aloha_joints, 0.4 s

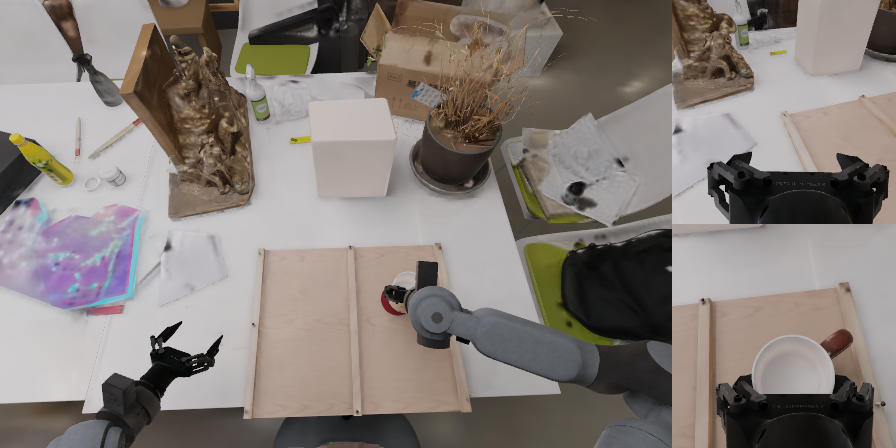R joints -15 41 -51 120 122 -13 79, 420 -153 103, 41 -3 -91, -8 -100 -1, 85. L joints 129 -71 -74 -137 -29 31 31, 299 334 200, 78 -24 -58, -28 -96 1, 102. Camera 151 16 1000, 46 2 -89, 2 -100 -2
[2.257, -1.232, -1.297, -2.383, -0.501, 0.544, 0.549, 1.00, -0.266, 0.721, -0.892, 2.094, 2.126, -0.222, 1.372, 0.84]

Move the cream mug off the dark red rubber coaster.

[2.257, -1.232, -1.297, -2.383, -0.501, 0.544, 0.549, 1.00, -0.222, 0.682, -0.907, 2.127, 2.152, -0.220, 1.367, 0.43]
